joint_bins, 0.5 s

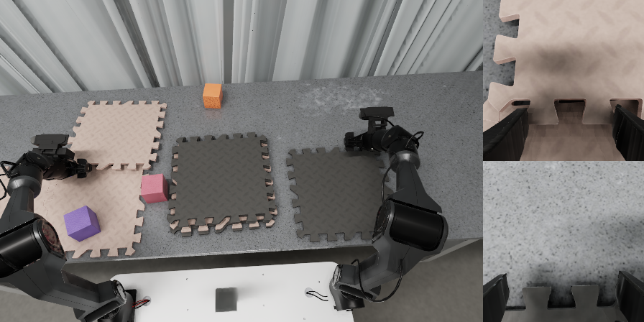R joints -26 94 -65 23 33 -34, 404 -432 44, 58 -2 -81, -4 -100 0, 87. L joints 26 96 -65 -25 39 44, 377 449 44, 53 -3 -85, -7 -100 -1, 71. Camera -104 -34 795, 52 -2 -85, -7 -100 -2

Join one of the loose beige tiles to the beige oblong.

128 128 128 128 128 128 223 133 136 124 120 127 140 155
